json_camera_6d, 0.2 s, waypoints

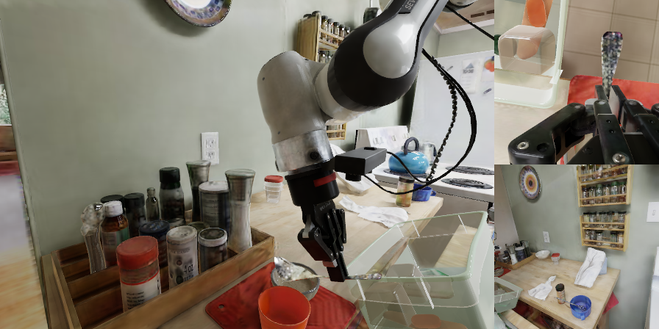R 142 166 374, 27 96 -5, -63 13 -76, 11. Camera 310, 1 -98 -19
{"arm": {"position": [0.142, 0.166, 0.374], "rotation": [0.725, -0.241, -0.645, -0.634, 0.135, -0.762], "gripper": 0.011}}

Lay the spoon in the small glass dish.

{"arm": {"position": [0.142, 0.172, 0.371], "rotation": [0.723, -0.238, -0.649, -0.634, 0.145, -0.760], "gripper": 0.000}}
